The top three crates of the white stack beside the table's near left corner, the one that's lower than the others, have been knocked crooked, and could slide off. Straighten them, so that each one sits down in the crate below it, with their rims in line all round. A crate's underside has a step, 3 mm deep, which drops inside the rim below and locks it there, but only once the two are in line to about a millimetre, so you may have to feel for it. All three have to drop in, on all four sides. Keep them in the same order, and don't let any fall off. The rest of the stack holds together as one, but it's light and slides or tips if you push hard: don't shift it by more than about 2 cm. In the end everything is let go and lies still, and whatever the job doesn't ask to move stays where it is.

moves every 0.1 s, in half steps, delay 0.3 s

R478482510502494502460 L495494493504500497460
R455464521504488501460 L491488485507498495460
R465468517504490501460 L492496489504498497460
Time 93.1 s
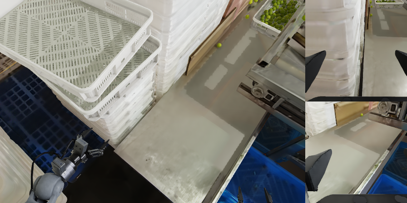C562 R598738282509527596600497492099e557706126 L440739338555526580582500443099e378713191

R465466517506492501460 L494494489504500497460
R453460521506490501460 L491484485507500497460
R442450528506486501460 L488486482505498495460
R461464520504490501471 L493490487504498497471
R461466520506490501486 L493488487506498497486
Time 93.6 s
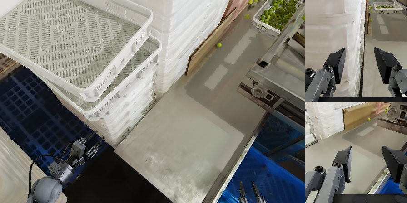C562 R589731286501523597600498500029e559706127 L438736335555519581583500444029e380711187

R452460524506486501500 L491486485507498495500
R444450527506486501500 L488486482507500495500
R463464519504490501500 L491492487
R461464520504490501500 L490494490504498497500
R454460523504488501500 L489488486505498495500
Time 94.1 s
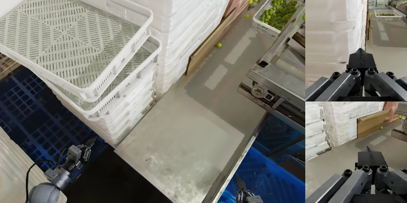C562 R577721292490519598599499510000e562707130 L436732331555512582583500444000e382710182

R444448527506488501500 L488488482507498495500
R463466519504492501500 L492492489506498497500
R463464519504490501500 L492492489504498497500
R456458525504488501500 L489486486505498495500
R447448531506488501500 L488484482507498495500
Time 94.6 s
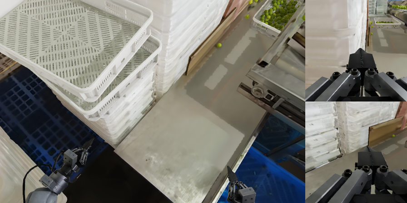C562 R567711297482515597598500519000e567709135 L434730328555506583584500445000e384708178

R463464519504492499500 L492490489506498497500
R465464519502492500500 L492490489504498497500e490484492
R458456526502490500500 L489484488505498495500e488480490
R451446532504488499500 L493484483507500495500
R465464521504492499500 L496490489
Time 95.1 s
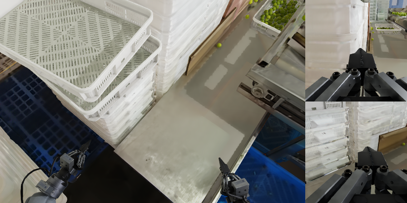C562 R557703303474513596596500526000e572712142 L432726325553500585585500447000e386707174

R468462523504494499500 L492492491504498497500
R461456530500492500500 L489482488506496497500
R454444533502490500500e551496565 L489480486507496495500e492480489
R468462523504492499500e548484540 L494484491506498497500e481480498
R468466523502492498500 L498490490504500497500
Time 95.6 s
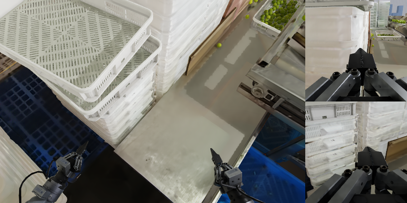C562 R548692310466512593594500534000e579715153 L430722322552494585585499448000e385704172

R465460531498492500500 L496480489506498497500
R460446536500492500500e548488578 L494476489507498497500
R474464525e548472548 L495482493506498497500
R474468525499496496500 L495484493504498497500
R468460533498494498500 L495476493505498495500e498490492
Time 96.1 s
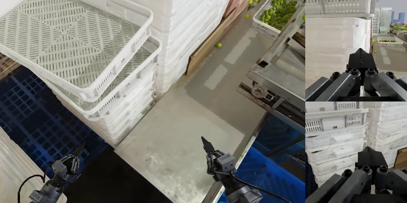C562 R538681317460511591592501540000e588714169 L428717320550487585586500449000e385701170

R463444540502492498500e534478589 L495472493507496495500e499490494
R475464529e541464555 L497482494
R479468529497496496500 L499482496504498499500
R470460536496496499500 L495476497506498497500
R468444543500496498500e535446587 L495472497506496497500
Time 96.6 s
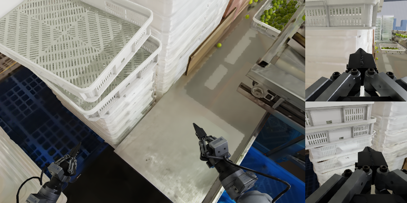C562 R531671325456512589590499544000e597709187 L427712318548482586587499451000e386699168

R477466529e541440551 L498482498
R482470532497498494500 L500480500504498497500
R471464540493496497500 L498474500504496497500
R468450547497496496500e527420576 L496470501506496497500
R482470532e523434546 L500478500
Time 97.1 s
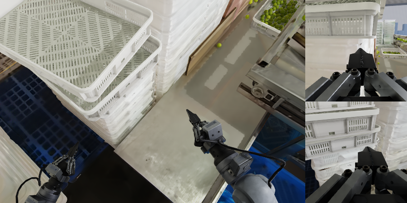C562 R524662333453516587588499547000e604698203 L426707318546478586588499453000e387699167

R484472534497498496500 L498480502504496499500
R476466543493496497500 L499472504504496499500
R469452551495496497500e507416570 L501468504504496497500e494494501
R483470536e510428541 L500478502e490492502
R483474536497500494500 L504480501502498500500
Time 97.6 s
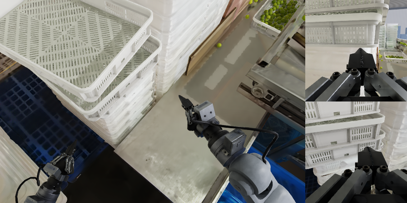C562 R517652342450520584586500551000e608684219 L426701318543474587590499456000e388699166

R474470546493500495500 L501476504504498499500
R468456553495498497500e487420560 L503470504504498499500
R483472538 L501478504
R483478540495500497500 L501476504504496499500
R471476548493498497500e477436547 L499474506504496499500
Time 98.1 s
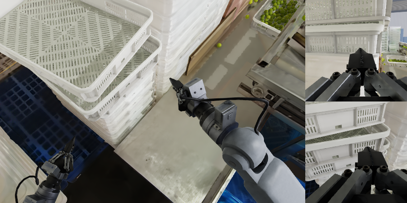C562 R509643353449525582585499553000e606667233 L426696320540472587591499458000e387699167

R466464557495498497500e471422550 L502470508504496497500e487496507
R483478540 L501478506e483492507
R479484541497500496500 L509482502
R469482551495500495500e465440539 L505478505502498500500
R460474559493500495500e455426543 L503470507504496499500
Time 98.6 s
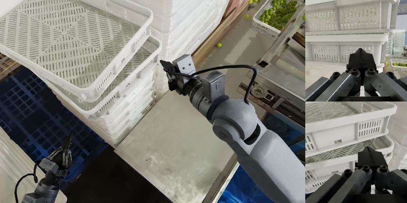C562 R503636363449529581584499554000e601652244 L426690321537469588592499461000e387699167

R482482542 L503478504
R480490543 L503478504502496500500e489496506
R469492553495500497500e457448531 L500476508e485496509
R456488557495498497500e444432535 L507472507502498500500
R480488545 L503478506
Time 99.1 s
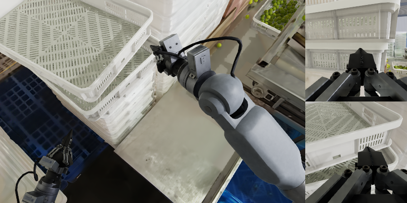C562 R496633375450534580584499554000e592640253 L425685323533468589593499464000e386700169

R480498545497502496500 L505476505504498499500
R468500553495500497500e442456528 L503474507e486500513
R458496555e434448527 L503472507502498500500e482498514
R482496544 L505480505
R487500537497502496500 L505484503502498500500
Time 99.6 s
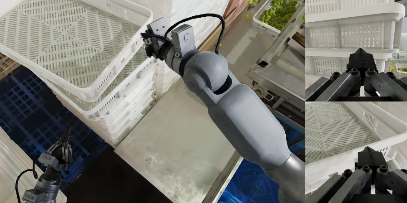C562 R484631387448538577583500556000e580630260 L426679325531467589594499466000e384701170

R480500534e456468513 L503482504
R479498530e457464508 L503484504502498500500
R491500526 L503486504
R494502522498500498500 L503488504
R491500516 L502490502
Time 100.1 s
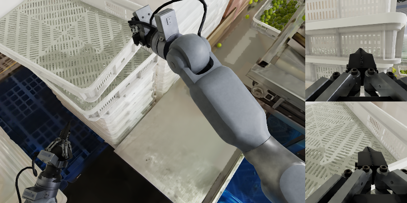C562 R478631396449540576583499556000e568622264 L427675326530466589595499468000e383701172

R495498515e475474499 L502490502502498500500
R494498513e477470496 L502490502
R496500513 L502492502e491498506
R494500513 L500494502e491496506
R496500509 L502496500
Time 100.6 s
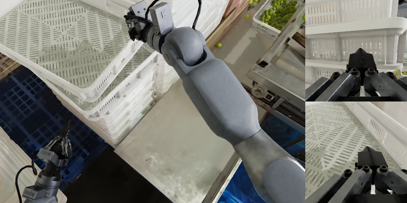C562 R475631399449541576583500556000e562618265 L427673327529465589595500469000e382702173

R499500504e489488498
Re493488497
hold
hold
hold
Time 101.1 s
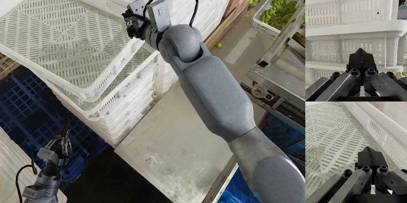C562 R475631401449541576583499556000e558616266 L427673327529465589595500469000e382702174

R498516500498500498500
R498534500495500497500
R502546498495500495500
R507548497495500495500
R515532491
R524518487e522488486
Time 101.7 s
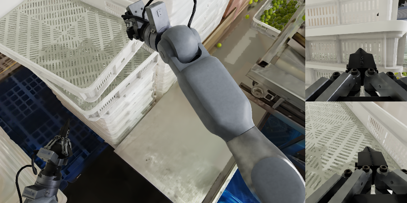C562 R474636401450543575583499556000e559616265 L427673327529465589595500469000e382702174

R524508477e530480478
R522506465
R519510462
R515512460
R511514461
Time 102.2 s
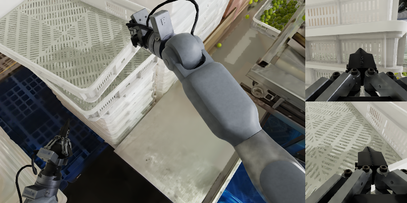C562 R479639397450544575583499556000e564614263 L427673327529465589595500469000e382702174

R510516466
R509516472e515480481
R505516483e503478485
R508516486
R507516484
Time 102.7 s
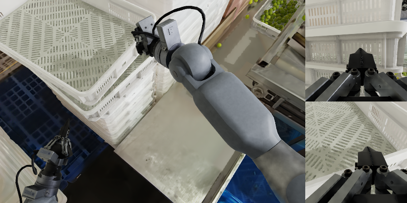C562 R482638389450543575583499556000e572612258 L427673327529465589595500469000e382702174

R509518482
R509518482
R509518484e508486486
R508518486e502484487
R506518491
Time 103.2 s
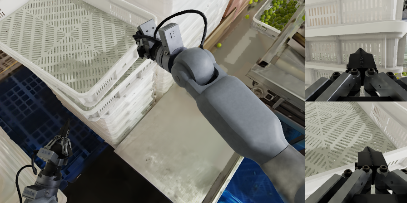C562 R483638386450543575583498556000e574609255 L427673327529465589595500469000e382702174

R505518495
R504518497
R504518497
R504518497
R504518497
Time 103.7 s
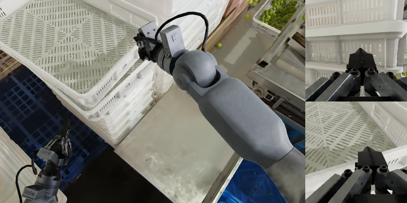C562 R483638385450543575583498556000e574606253 L427673327529465589595500469000e382702174

R504518497
R504518497
R493504495
R483488495
R462488475495496497500
R449490459495492497500
R443494450495490497500
R465500468498494498500
R467500468497494496500
R459502457495492495500e486474489
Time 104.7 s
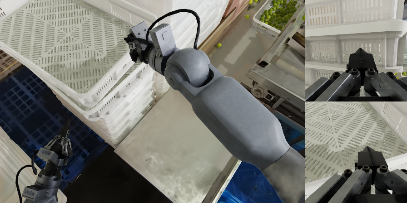C562 R474636378448547571580499560000e571603252 L427673327529465589595500469000e382702174

R445498446495488495500e479470488
R467502466497492496500
R471508467495494497500
R460510453493490495500
R448508443493486493500
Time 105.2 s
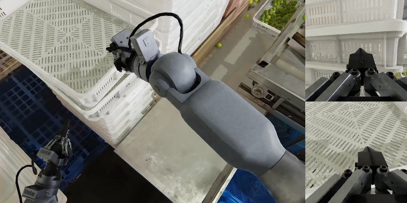C562 R464636368444551566576498565000e568599251 L427673327529465589595500469000e382702174

R466504464495490495500e479474488
R473506465497492496500e482472483
R471514455497494494500
R458520439495490493500
R472514461497492496500
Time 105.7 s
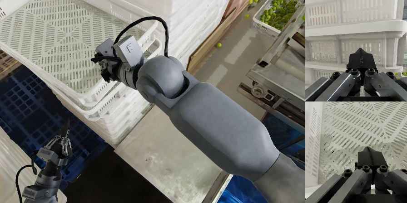C562 R455637358441556558570499571000e565595249 L427673327529465589595500469000e382702174

R476512462
R472516448e496480480
R460522432e492476479
R480518459
R484514470
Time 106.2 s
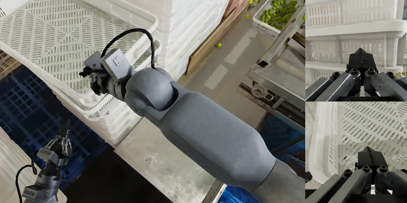C562 R447640346440558555567500574000e563592247 L427673327529465589595500469000e382702174

R482512469
R476514462
R474514462
R483512456
R492514451
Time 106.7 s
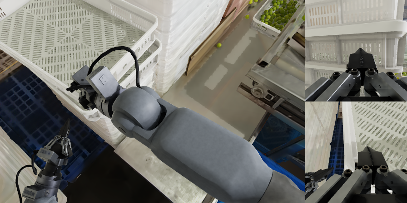C562 R442641339440557556567498574000e562588243 L427673327529465589595500469000e382702174

R499514465
R503514471
R506514470
R508514468
R506514476e499488486
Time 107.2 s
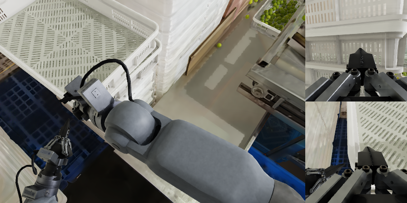C562 R440641332440557556567498574000e563586241 L427673327529465589595500469000e382702174

R504514481e497488486
R506516480
R508516478
R508516478
R508516480
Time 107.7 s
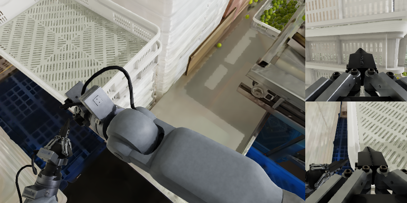C562 R441641328440557556567498574000e564585237 L427673327529465589595500469000e382702174

R505516485
R502516489
R502516491
R502516489
R502516491
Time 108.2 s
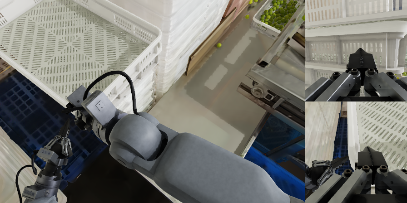C562 R443641325440557556567498574000e566584236 L427673327529465589595500469000e382702174

R502516491
R500516492
R500516492
R502498502 L511500504
R502480512 L520502506
R519464513500500502500 L528500509
R534452510508502509500 L531502510
R557466499515500515500 L532500508
R564486483518498521500 L530502508
R548508483509498515500 L522500506
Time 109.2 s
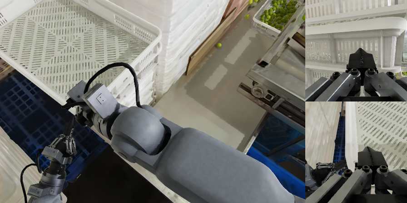C562 R446634327439556556567499574000e569585234 L432673328529465589595500470000e382705177

R547518489507498513500 L515500505
R561510498514498518500 L516500507
R562516502509500515500 L516500507
R554524506507500513500e560560492 L518500507
R560522515511498516500e562572494 L520500508
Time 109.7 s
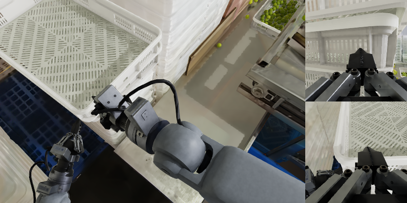C562 R461630326430535562566498575000e587594227 L437674330528465589595500470000e383710181

R560526517509500517500 L520502508
R555532522509502515500 L518502507
R552534527511500516500 L518502509
R548536529509500517500e534566506 L518502509
R532536530510502518500e522566518 L518502507
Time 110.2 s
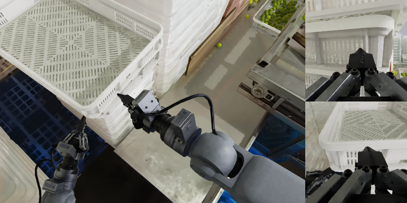C562 R474634330426519565566498576000e600609225 L441673332528465589595499470000e384714185

R518530531512502518500 L516502507
R511532526509500515500 L514502508
R508522519504500509500 L509504504
R501518514503502507500 L507504503
R494514511505500507500 L507504503
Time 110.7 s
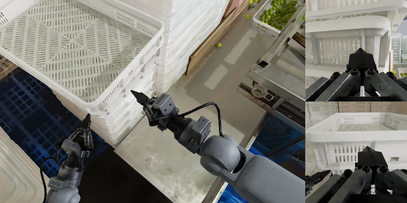C562 R482640337424500566566499576000e605622228 L445673334528465589595499469000e385716188

R494520511503500507500 L505504503
R496516513505502507500 L505502503
R494516511505502507500 L505502503
R494516511503500506500 L504502501
R496516511503500506500 L504504501
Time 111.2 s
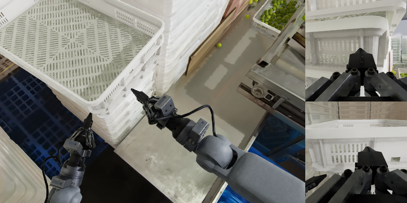C562 R481643340425491566566499575000e605627233 L446673334528465589595499469000e385717189

R500510508e500522510 L502504502
R501510504e502514502
R505500503
R505500503
R504500501
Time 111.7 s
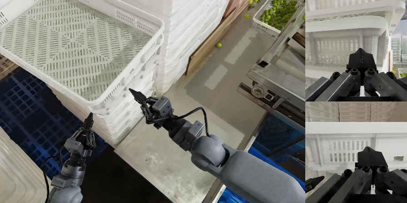C562 R479645341425487565565499576000e603631237 L446673334529465589595500469000e385718190

hold
hold
hold
hold
R495500505 L480496481500494500500
R489500508 L460492461500488500500
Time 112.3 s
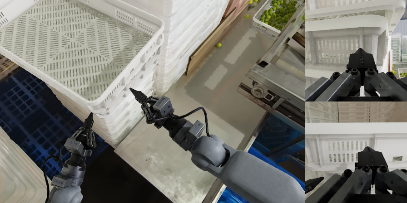C562 R480645342425486565566499575000e603631237 L446674334529465589595500469000e386716187

R486500511 L444484454500484498500
R488500511 L439482459500482500500
R492500510 L440482463502482500500
R491500508 L437480478500484500500e485452464
R490500510 L431480491498484500500e472458483
R489498508 L436478494500484502500
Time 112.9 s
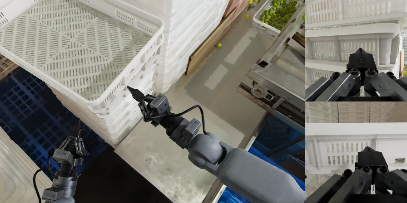C562 R477645343425486565566499575000e602631239 L433672325516465592598499482000e387709175

R491498508e496510509 L436480506498484500500
R489500508e496512509 L434478517496484499500e480494512
R489500508 L437476520496486501500e475498519
R489498508 L442476526498488502500
R490498510 L441476530500488502500
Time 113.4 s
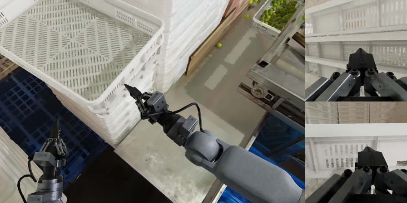C562 R475645345426487565566500575000e600632242 L415669326502467594600498497000e385703172

R490500510 L439480534498488500500
R491500508 L440482536498488500500
R493500507 L442478538498488500500
R493500505 L446482535498488500500
R495500505 L465484521500494502500
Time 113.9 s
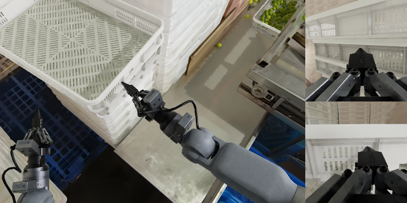C562 R473644347425486565566499575000e599633244 L400664334493470595600499507000e380706180

R494500503 L473490517500496500500
R494502501 L471490520500494500500
R494502501 L473490519500494500500
R494502501 L478492514
R494502501 L482490512500496500500
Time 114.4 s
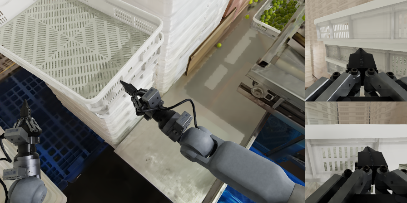C562 R472644348426486565566499575000e598633245 L390662341487472595599499514000e376709189

R496500501 L483492509
R496500501 L487492509
R496502501 L487494509500498500500
R496502501 L487492509
R496500501 L489492506500496500500
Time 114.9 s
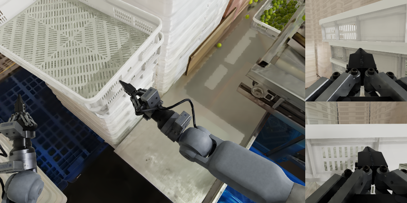C562 R471644348426486565566499575000e597633245 L386661344484473595599499516000e374710193

L493494503
L500496500
hold
hold
hold
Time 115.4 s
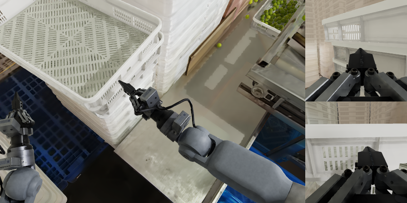C562 R470645348425486565566499575000e597633246 L384660346482474595598499518000e373710195

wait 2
R498498500
R498496500
R494494501
R492494502
R489494498
R489496494
R486498492
R484498489
R484498489
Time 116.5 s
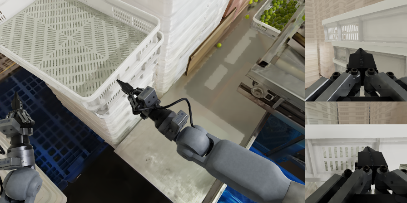C562 R469644349426487566566500575000e596632247 L384660346482473595598499518000e373710195

R483498487
R483500487
R484502489
R488502492
R490502492
